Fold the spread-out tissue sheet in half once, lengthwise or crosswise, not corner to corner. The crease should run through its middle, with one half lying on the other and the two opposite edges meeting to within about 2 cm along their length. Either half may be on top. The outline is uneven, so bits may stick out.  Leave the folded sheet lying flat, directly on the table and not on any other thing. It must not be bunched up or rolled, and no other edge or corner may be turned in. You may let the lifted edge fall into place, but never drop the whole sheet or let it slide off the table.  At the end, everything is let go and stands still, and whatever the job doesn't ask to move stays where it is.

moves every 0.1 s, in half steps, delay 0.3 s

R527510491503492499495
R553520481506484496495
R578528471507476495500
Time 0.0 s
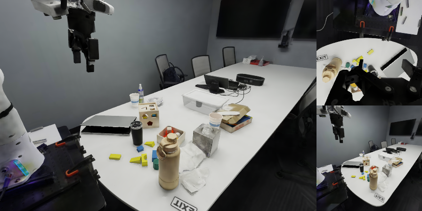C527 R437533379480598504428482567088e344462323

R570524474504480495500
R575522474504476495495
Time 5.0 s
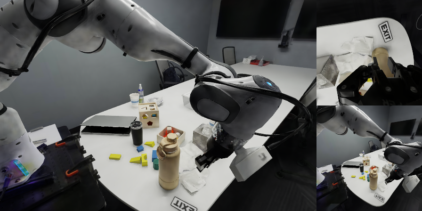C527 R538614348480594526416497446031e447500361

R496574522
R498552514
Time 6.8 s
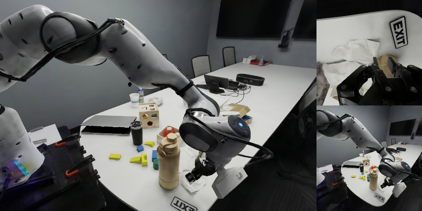C527 R534641357480594528417499444031e451511359

R502492501
R502492501
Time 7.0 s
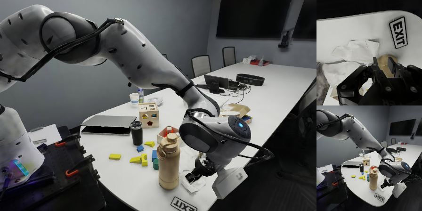C527 R534641357480594529417500444031e451511359

R500492500
R500490500
R500490500
R499488502
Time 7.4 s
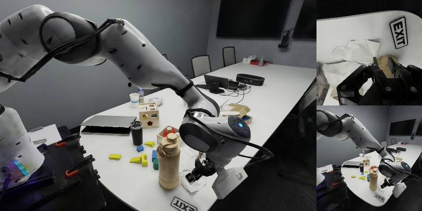C527 R534641357481594528417500444031e451511358

R499488502
R499488502
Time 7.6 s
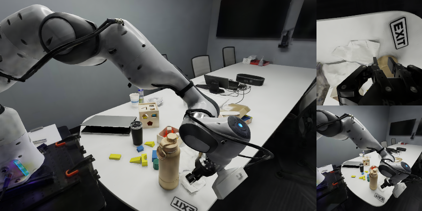C527 R534642357481594528417500444031e451511358

R495512506
R492534512500504500500
R489554514
R487566514499506502500
R490562511
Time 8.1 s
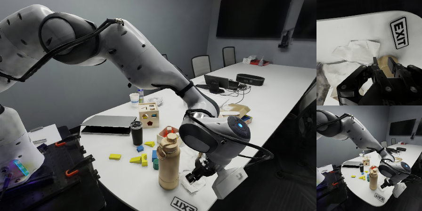C527 R534642358481594529417500444031e451511358

R494556508e508532488
R501546507e507528486
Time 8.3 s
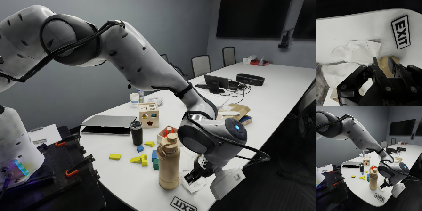C527 R533645359481594529416500445031e451512358

R504538506
R505532503
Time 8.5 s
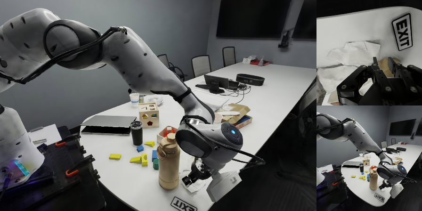C527 R532649360481594528416499446031e452514358

R506530501
R508528502
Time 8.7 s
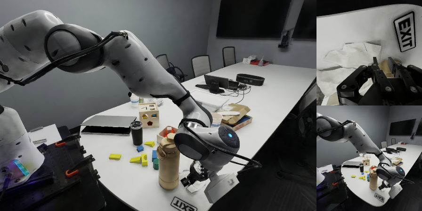C527 R531652361481594529416499446031e452515358

R508528502
R508528502
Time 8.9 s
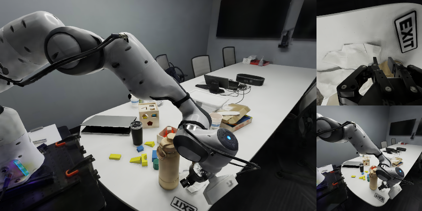C527 R530654361481594529415499447031e452516357

R507526499e504522487
R507524499e505520485
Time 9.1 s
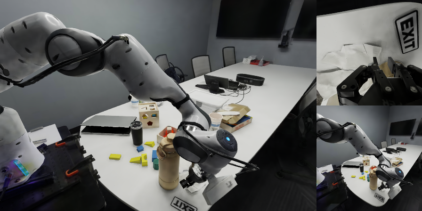C527 R530655361481594529416499447031e453517357

R508518497
R509514495
